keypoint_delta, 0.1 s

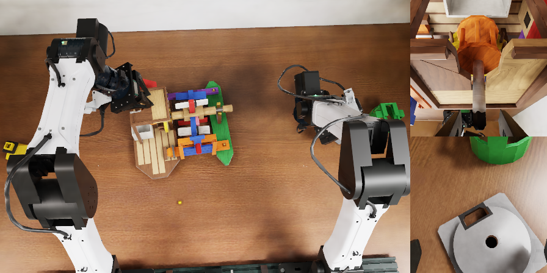R 374 877 405, 68 70 20, 26 3 -97, 94. L -139 725 389, 50 86 11, -18 -2 98, 30. Camera 914, 0 93 37, 100 0 0

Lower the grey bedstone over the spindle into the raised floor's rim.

R504512495496508499500499490 L500500500499500504501500496
